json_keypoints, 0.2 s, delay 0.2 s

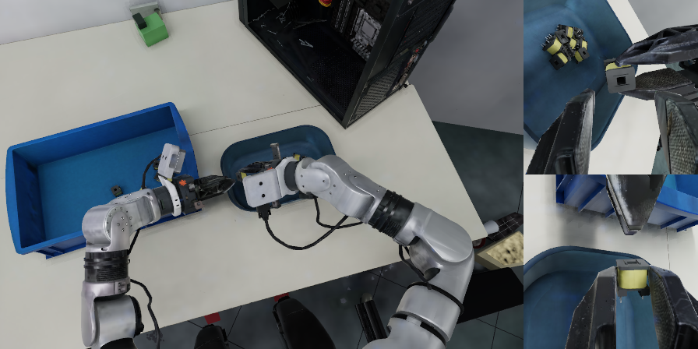R 361 -41 133, 41 69 -60, 83 -1 56, 14. L 358 -3 138, 18 -94 -30, -54 -35 76, 33. Camera 118 -9 761, 35 -9 -93, -25 -97 0
{"right": {"points": [311.7, -123.7, 204.8, 347.4, -41.1, 123.6, 375.2, -41.5, 142.3]}, "left": {"points": [336.2, 108.9, 174.6, 343.7, -12.6, 158.2, 372.2, 5.9, 118.1]}}

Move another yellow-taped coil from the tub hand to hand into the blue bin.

{"right": {"points": [311.4, -124.5, 203.9, 353.1, -42.1, 126.7, 369.7, -42.4, 137.8]}, "left": {"points": [337.6, 104.3, 171.9, 344.7, -17.4, 156.5, 373.4, 1.1, 115.7]}}
